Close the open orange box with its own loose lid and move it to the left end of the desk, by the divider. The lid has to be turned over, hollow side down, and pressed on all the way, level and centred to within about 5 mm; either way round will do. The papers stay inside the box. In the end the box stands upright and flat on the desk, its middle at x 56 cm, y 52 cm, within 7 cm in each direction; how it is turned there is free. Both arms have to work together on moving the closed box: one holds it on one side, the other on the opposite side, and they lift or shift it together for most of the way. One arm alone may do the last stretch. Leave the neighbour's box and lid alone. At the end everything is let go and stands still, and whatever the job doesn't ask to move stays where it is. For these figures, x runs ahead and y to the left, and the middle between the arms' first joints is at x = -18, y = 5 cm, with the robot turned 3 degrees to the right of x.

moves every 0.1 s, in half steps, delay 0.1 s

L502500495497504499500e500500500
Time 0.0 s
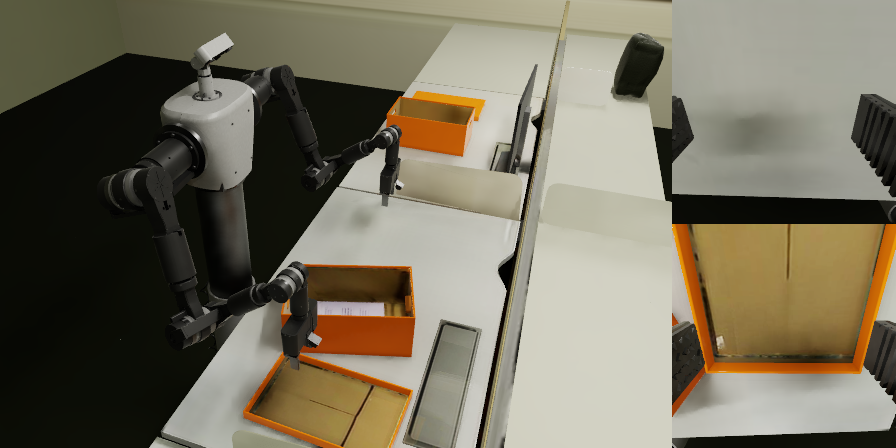C534 R479806537500600498463499407080e414787553 L553809744498600504467503406080e491788767

R501496496 L502510482494512502500e499500504
R501496496 L508512459487522500500e504498505
L515512437478534497500e504498505
L514508416471544496500e506496506
L514502397466548493500e508494505
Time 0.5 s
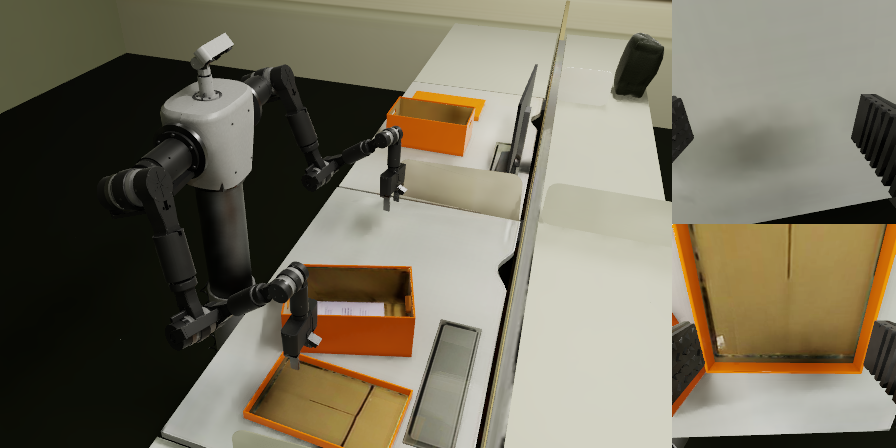C534 R479806537500600498463499407080e414787554 L556809728500599485443488419080e493787767

L510494381461554491500e510494505
L502480370454556489500e513492506
L493464362448556487500e513492506
L486450361447554483500e515490505
L479434365444548482500e515490507
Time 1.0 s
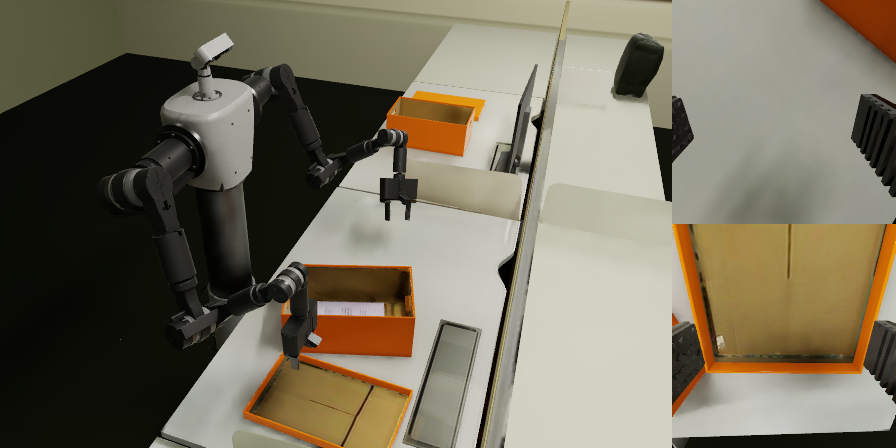C534 R479806537500600498463499407080e414787554 L557798690495581442408473470080e497784767

L475420373441544483500e515490507
L474408386440538481500e515490507
L475400403443528483500e513490506
L479398418445522484500e513490506
L484400433448516485500e513490506
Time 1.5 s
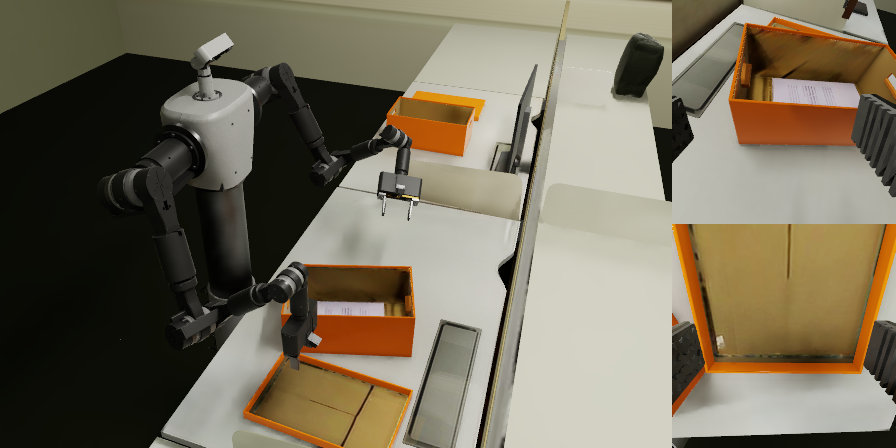C534 R479806537500600498463498407080e414787554 L551768659483539409402490514080e501781767

L492406450452510490500e513492506
L497416463459506493500e510492505
L503430473466502495500e508494505
L505448483473500497500e506496506
L505468492482498498500e503498508
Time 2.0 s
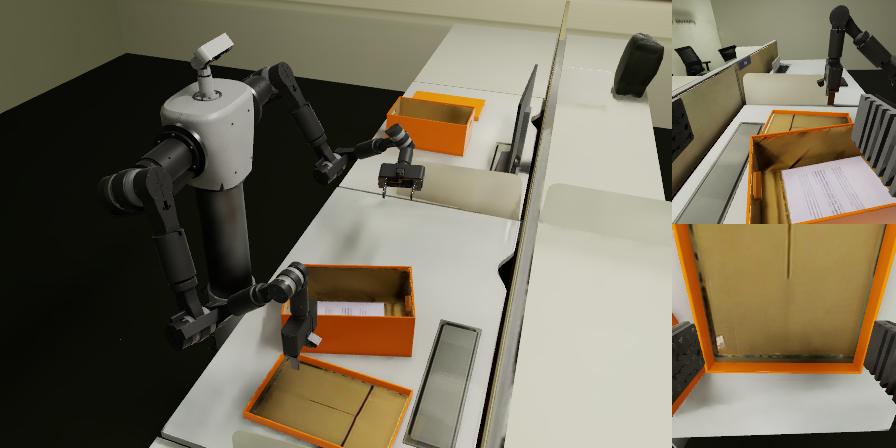C534 R479806537500600498463498407080e414787554 L551742649481502402402507519080e504778768

L504488499492498501500e500500506
L501506502e498502505
L499514503
L499516503
L501516502
L501516502
L499516503
L499512503
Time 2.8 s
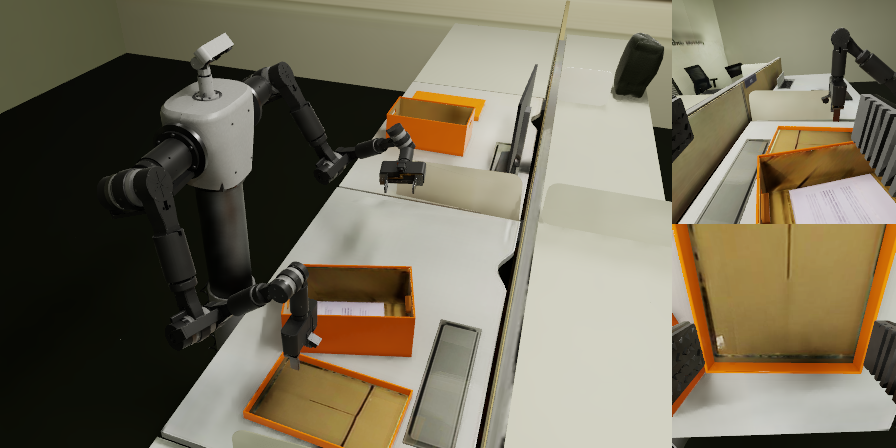C534 R479806537500600498463498407080e413787554 L551740648481499402402508519080e505778768

L501506502
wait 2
R498502501e498500501
R496504501502506499500e494504502
R491510503504516499500e491506503
R487514505506522498500e484510504
R481518507506526500500e479512506
R477522506506532500500e474514505
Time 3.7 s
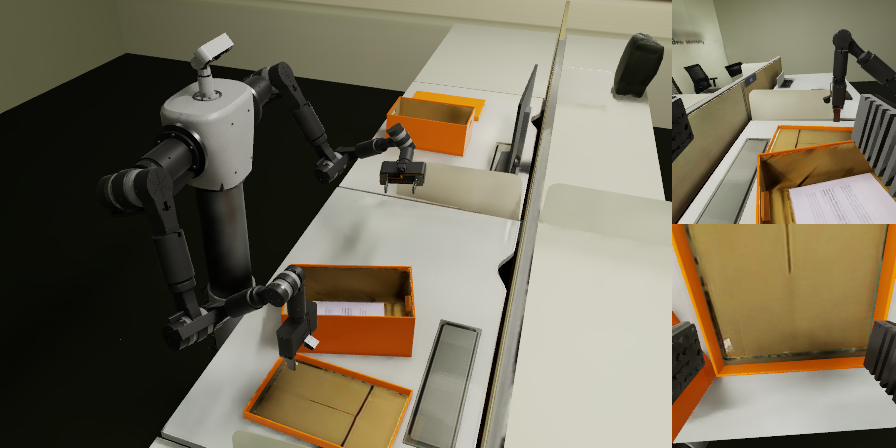C534 R477808538501600502449502414080e410789554 L552740648481499402402508518080e505778768

R475526507508536499500e469518507
R470526506511540500500e467518508
R467528508511544502500e463518509
R465528509511548502500e459520511
R462528507511548502500e457520511
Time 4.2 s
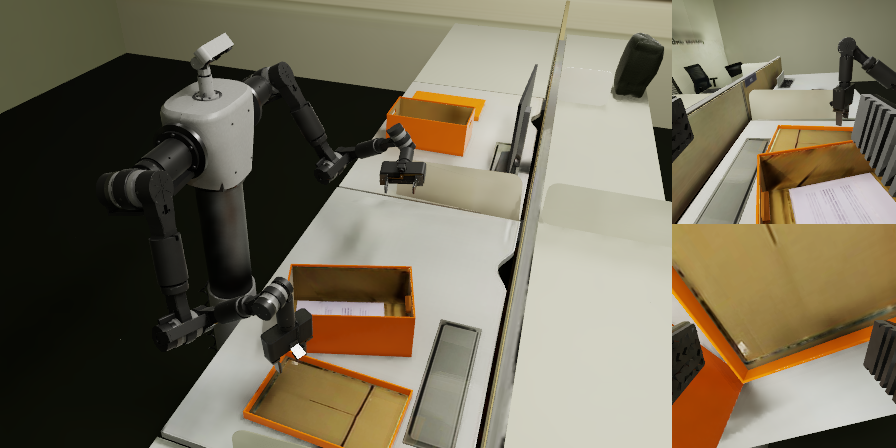C534 R470815540503599511419509442080e402793556 L552740648481499402402508518080e505778768

R460528508510550503500e455520510
R460526508510550505500e455518510
R460526506510550505500e455516510
R460524506510550505500e455516510
R460522506511546507500e457514511
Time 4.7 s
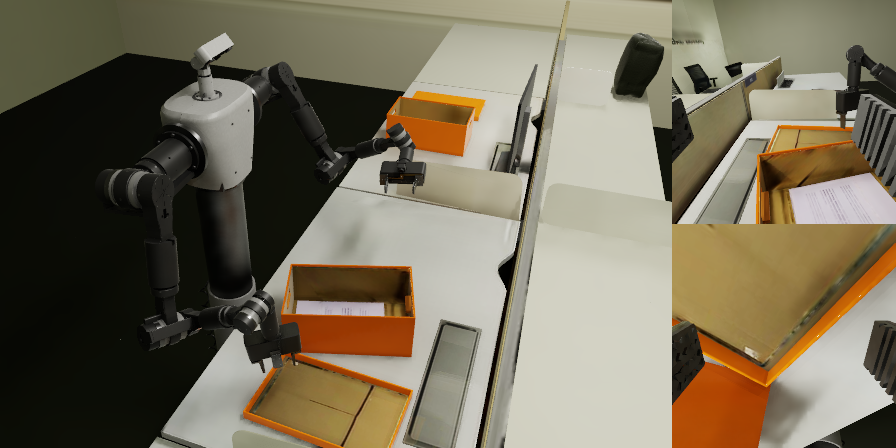C534 R460821542507598518401509488080e391797559 L552740648481499402402508518080e505778768

R462518505511544507500e459512511
R465516504508542505500e460510508
R467516503506538506500e463508509
R469512503506534506500e467508508
R474510503506530504500e472506506
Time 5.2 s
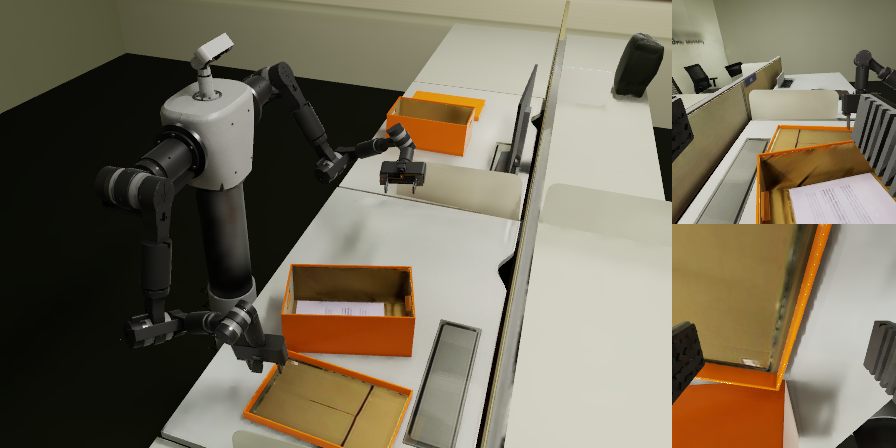C534 R452825543509597523404503526080e382799561 L552740648481499402402508518080e505778768

R479508501506522504500e476504504
R480506499504514505500e489504510
R492502503503510501500e495504508
R496502501e496502506
R497502499e504504511
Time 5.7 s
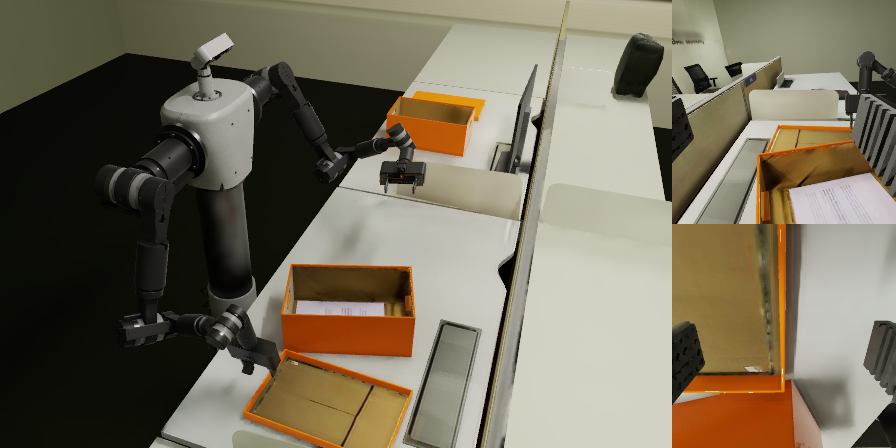C534 R448826543510596525408499539080e377800560 L552740648481499402402508518080e505778768

Re510504516
Re507504514
Re507504514
Re507504514
R505536509e481502505
R513608525e464512543
R504624535e466514559
